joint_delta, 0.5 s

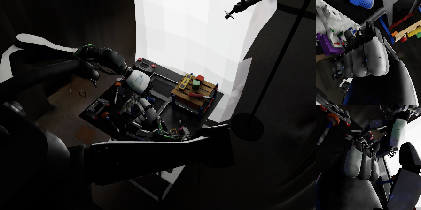R joints -53 -57 45 -21 23 119, 341 -25 137, 78 53 33, 2 -55 84, 46, tips 36 106 71, 37 36 77, 23 74 6, 39 72 -7, 54 70 -19. L joints 20 -71 76 -65 37 146, 402 51 48, -58 -9 -81, 29 -95 -9, 80, tips 31 -126 77, 34 -22 81, 19 -74 13, 34 -73 -1, 49 -73 -14. Camera -164 -429 899, 55 34 -77, 53 -85 0

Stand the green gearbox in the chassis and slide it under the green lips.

R549554513392430420507t500500500i500501500 L500500500500500500506i500500500
